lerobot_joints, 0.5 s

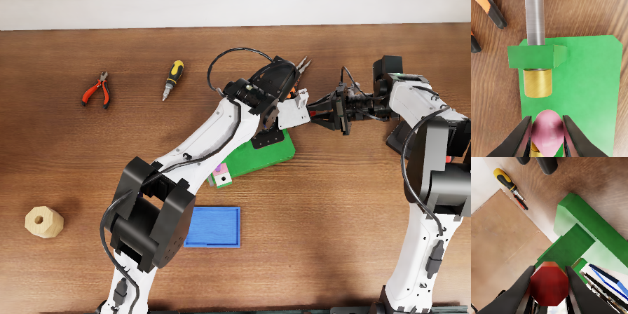R joints -5 133 93 -46 -67 44, 451 -137 83, 12 91 -40, -68 -22 -70, 22. L joints -36 125 103 -50 -3 39, 410 -35 98, 29 -15 -95, -93 -28 -24, 22. Camera 39 34 883, 36 0 -93, -2 -100 -1
{"right_j1.pos": -5.3, "right_j2.pos": 132.8, "right_j3.pos": 93.1, "right_j4.pos": -46.2, "right_j5.pos": -66.7, "right_j6.pos": 44.3, "right_grip.pos": 23, "left_j1.pos": -36.2, "left_j2.pos": 124.6, "left_j3.pos": 103.3, "left_j4.pos": -49.7, "left_j5.pos": -2.5, "left_j6.pos": 39.2, "left_grip.pos": 24}

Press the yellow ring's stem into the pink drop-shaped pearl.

{"right_j1.pos": -7.7, "right_j2.pos": 133.6, "right_j3.pos": 93.9, "right_j4.pos": -46.3, "right_j5.pos": -62.2, "right_j6.pos": 43.9, "right_grip.pos": 9, "left_j1.pos": -36.3, "left_j2.pos": 122.1, "left_j3.pos": 103.3, "left_j4.pos": -49.6, "left_j5.pos": -2.7, "left_j6.pos": 39.1, "left_grip.pos": 9}
